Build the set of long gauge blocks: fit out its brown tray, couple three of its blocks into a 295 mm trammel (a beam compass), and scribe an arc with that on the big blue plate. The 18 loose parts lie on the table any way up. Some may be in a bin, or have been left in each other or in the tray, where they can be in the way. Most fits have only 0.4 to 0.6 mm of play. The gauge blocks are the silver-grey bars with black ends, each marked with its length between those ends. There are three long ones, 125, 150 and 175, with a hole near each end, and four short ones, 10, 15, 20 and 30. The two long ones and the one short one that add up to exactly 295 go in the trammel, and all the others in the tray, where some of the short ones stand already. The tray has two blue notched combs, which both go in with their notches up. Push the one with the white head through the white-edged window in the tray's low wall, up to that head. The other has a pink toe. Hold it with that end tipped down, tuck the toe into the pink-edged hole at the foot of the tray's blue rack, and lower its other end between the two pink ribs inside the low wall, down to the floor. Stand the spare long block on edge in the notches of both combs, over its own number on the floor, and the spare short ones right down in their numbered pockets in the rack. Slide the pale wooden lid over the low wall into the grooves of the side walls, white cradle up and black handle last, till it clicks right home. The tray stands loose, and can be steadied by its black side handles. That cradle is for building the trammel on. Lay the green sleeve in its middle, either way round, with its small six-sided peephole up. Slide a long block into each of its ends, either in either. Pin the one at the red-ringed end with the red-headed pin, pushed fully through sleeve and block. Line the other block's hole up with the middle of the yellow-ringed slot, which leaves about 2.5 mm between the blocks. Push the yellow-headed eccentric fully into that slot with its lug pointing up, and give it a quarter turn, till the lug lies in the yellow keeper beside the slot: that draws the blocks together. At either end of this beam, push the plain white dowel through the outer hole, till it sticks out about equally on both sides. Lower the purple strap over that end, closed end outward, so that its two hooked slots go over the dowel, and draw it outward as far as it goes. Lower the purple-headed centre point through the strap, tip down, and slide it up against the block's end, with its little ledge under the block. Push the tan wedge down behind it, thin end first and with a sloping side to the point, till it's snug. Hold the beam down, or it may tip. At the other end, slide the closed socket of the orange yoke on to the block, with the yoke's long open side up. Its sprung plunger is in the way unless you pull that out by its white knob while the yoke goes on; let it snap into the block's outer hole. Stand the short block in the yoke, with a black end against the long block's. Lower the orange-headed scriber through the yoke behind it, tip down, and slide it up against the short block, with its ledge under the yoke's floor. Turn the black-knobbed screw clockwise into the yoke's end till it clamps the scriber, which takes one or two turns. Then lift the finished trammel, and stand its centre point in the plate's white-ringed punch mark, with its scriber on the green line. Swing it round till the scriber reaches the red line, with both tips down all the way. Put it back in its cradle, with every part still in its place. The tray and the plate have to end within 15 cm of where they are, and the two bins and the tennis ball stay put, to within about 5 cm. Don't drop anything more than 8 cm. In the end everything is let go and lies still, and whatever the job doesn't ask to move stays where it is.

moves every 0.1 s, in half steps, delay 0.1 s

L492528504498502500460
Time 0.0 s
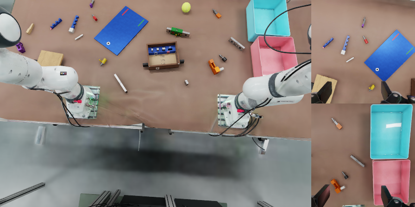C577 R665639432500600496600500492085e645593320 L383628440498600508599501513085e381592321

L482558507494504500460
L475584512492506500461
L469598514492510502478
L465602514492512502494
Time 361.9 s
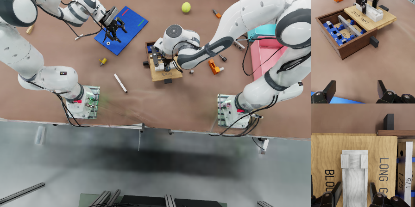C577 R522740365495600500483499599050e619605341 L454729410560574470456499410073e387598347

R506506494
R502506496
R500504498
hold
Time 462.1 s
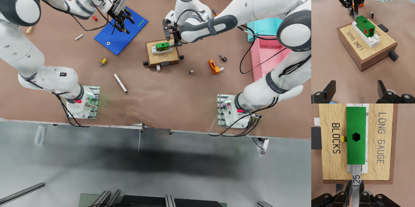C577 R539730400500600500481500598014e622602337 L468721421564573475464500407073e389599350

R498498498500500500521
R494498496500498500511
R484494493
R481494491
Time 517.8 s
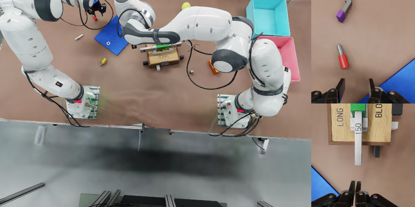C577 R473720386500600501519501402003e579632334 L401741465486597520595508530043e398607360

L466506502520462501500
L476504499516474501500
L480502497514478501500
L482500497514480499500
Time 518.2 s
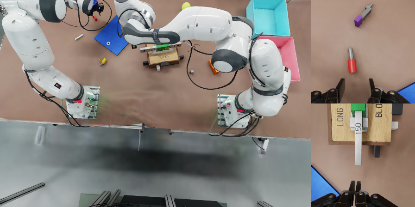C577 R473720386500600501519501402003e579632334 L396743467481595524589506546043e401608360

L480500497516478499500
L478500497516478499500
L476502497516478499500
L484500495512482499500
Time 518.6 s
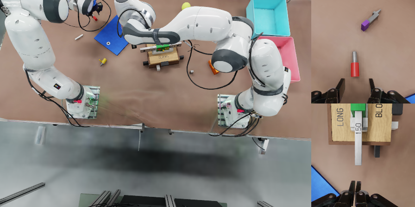C577 R473720386500600501519501402003e579632334 L394743468479594527584503554043e402609361

L490498493510488499500
L493496490506494500500
L495494490506496500500
L495494490506496500500
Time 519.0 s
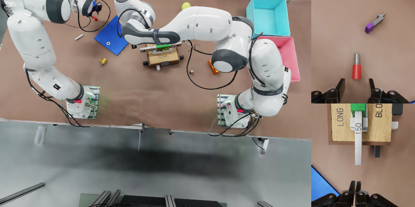C577 R473720386500600501519501402003e579632334 L393744468478593528581502558043e403609361

L495494490506496500500
L497494490
L499496490
L502494492
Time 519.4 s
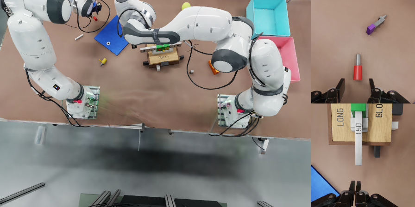C577 R473720386500600501519501402003e579632334 L392744468477593530581501559043e404609360

L502492494
L502492496
L500492498
L500494498
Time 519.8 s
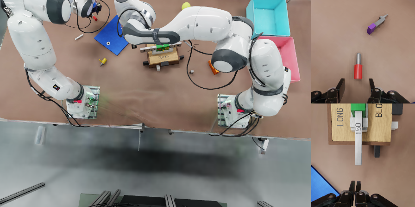C577 R473720386500600501519501402003e579632334 L392744467477593530580500559043e404609360

L500496498
hold
hold
hold
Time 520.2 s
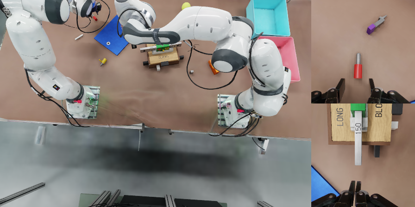C577 R473720386500600500519500402003e579632334 L392743467478593530580500560043e403608360

hold
L494522506498502502500
L489540513498504502500
L489546515
L487554521
L490554527502506502500
L492550533502506500500
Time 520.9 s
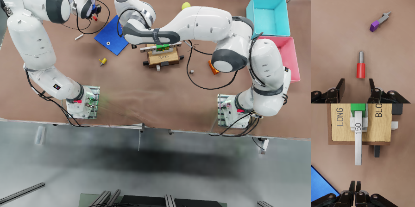C577 R473720386500600500519500402003e579632334 L391747466477593529580501560043e403609361

L494544534502506500500
L496534534
L498532534
L498530534
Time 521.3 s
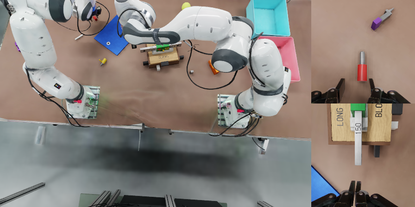C577 R473720386500600500519500402003e579632334 L389751467478593529581501559043e403612364

L500534532
L498536532
L498534532
L500530530
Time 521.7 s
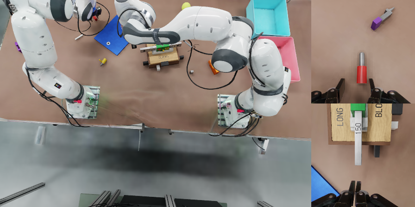C577 R473720386500600500519500402003e579632334 L389753467478593529581501559043e403613366

L500524528
L502520526
L502518526
L504518526
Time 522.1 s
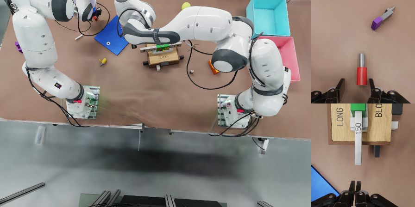C577 R473720386500600500519500402003e579632334 L389754468478593530581501559043e404614367

L501518522
L501516516
L501510510
L502504504
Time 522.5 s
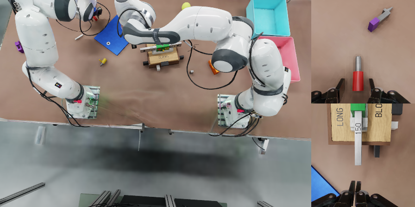C577 R473720386500600500519500402003e579632334 L389756471478593530582500558043e404616369

hold
L502494496
L500492494
L500494494
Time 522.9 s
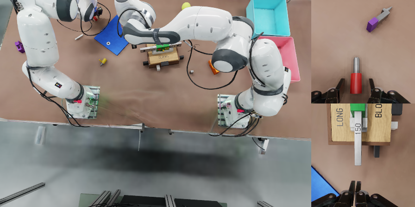C577 R473720386500600500519500402003e579632334 L389757472478593531582500558043e405617370

L500494494
L500494494
L500494494
L500494494
L500494494
L500494494
L498496492
L497500490
L497500490
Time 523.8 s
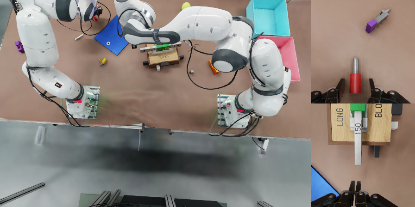C577 R473720386500600500519500402003e579632334 L389756472478593531582500558043e404617370

L498500494
hold
hold
hold
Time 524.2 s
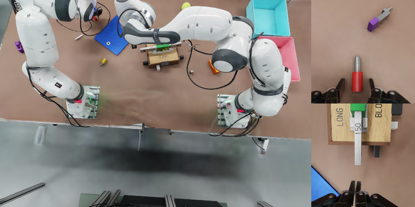C577 R473720386500600500519500402003e579632334 L389756471478593530582500558043e404616369

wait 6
L500500502500500502460
L500500502500500502460
L502500502500500502460
L502502502500500500476
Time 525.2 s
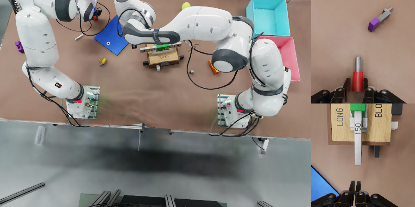C577 R473720386500600500519500402003e579632334 L389756471478593530582500558022e404616369

L502502502500500500480
L500502502500500500480
L500502502500500500480
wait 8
R517504483508486500497 L500478502
R532508464516472501497 L500456502
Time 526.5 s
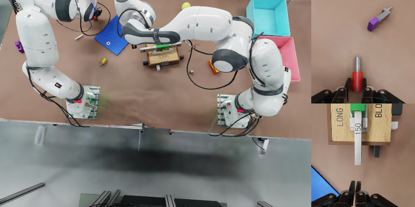C577 R473720386500600501519501402003e579631333 L389756471478593530582501558019e404616369

R545510451520464499497 L500426502
R557504443522460497500 L498400500
R561500444520462497500 L500390496
R561498454520464497500 L500384494
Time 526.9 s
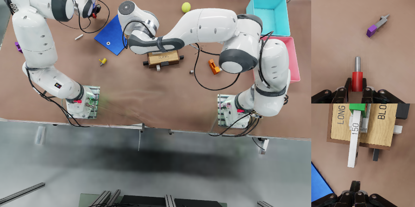C577 R476723381498600509533509406001e583624329 L389748472478593530581500559019e403613366

R560498462520466497500 L499386490
R556500467520466497500 L499390486
R545500475516474497500 L499414486
R542500473516472495500 L501416484
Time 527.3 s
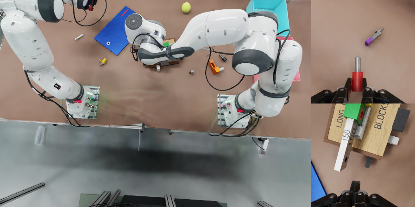C577 R482723374496598517547517413001e589615324 L389732473478593530581500559019e399606358

R541500476518472495500 L503414484
R540500474520468495500 L503406484
R533498482516476495500 L503424488
R539498478518472495500 L513420483
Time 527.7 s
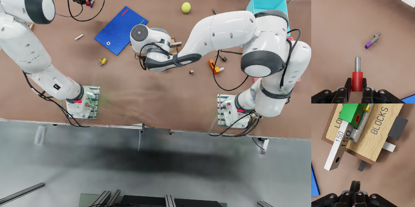C577 R487725369495597524557522421001e593610320 L389721472478593530582501558019e395601351

R543498475522468493500 L521418479502502502490
R541498478522470493500 L523424479
R544498469524468493500 L538426468504502502490
R546498467526468492500 L550432459504502500490
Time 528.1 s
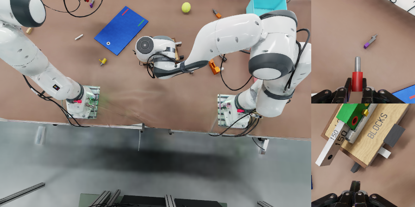C577 R492726364494595531569527433001e596607317 L392710469479593530583501556019e391598345

R540496474522472493500 L548446459
R542496473522474493500 L557462449504504500490
R541494476522474493500 L564476438504506500490
R539494478522474493500 L572484432504506500490
